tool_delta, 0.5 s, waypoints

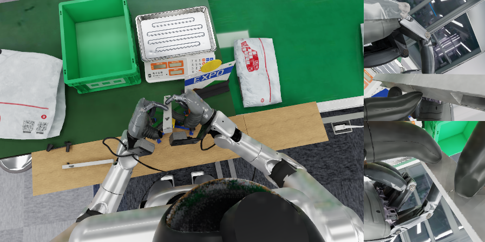R -44 673 196, -88 43 20, -13 -64 76, 13, tips 63 144 97, 66 139 130, 26 100 80, 23 99 84, 8 124 87. L -39 638 168, 94 -8 32, 30 61 -73, 13, tips 37 -137 103, 22 -133 143, -11 -109 87, -17 -111 85, -26 -133 88. Camera 1008, 0 98 22, 100 0 0

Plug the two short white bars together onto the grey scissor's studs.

R503499500500501499487t500500500r500500500 L492500500499499499487t500500500m500500500
